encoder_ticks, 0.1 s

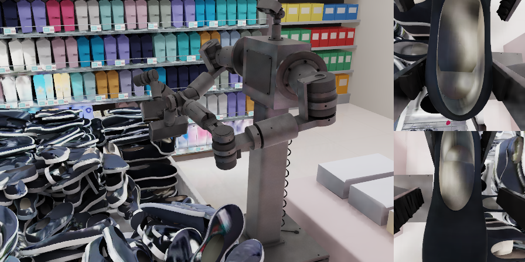R joints 149 -93 -97 -69 27 116 -51, 481 -48 395, 0 48 -88, 100 -1 0, 90. L joints 12 75 -7 -78 -87 68 9, 481 13 373, -8 -54 -84, -100 -1 10, 56. Camera 943 1675 1068, -32 -88 -34, -94 34 0
3747,994,941,1262,2357,3373,1470,90,2185,2903,1963,1157,1056,2817,2156,56

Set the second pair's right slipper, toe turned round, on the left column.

3730,982,955,1264,2330,3359,1456,90,2185,2903,1963,1157,1056,2817,2156,16
